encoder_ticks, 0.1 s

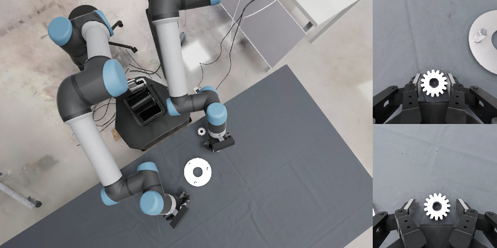R joints -190 -24 45 -135 -77 -26, 961 -231 28, 43 15 -89, 33 -95 0, 65. L joints -203 -40 78 -154 -86 -9, 824 67 29, 43 -10 -90, -22 -98 0, 39. Camera 769 -83 926, -14 9 -99, 55 83 0
-119,1770,2564,509,1174,1747,65,-260,1587,2940,297,1074,1944,39

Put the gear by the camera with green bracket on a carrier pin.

-119,1770,2564,509,1174,1747,65,-260,1587,2942,295,1074,1945,18
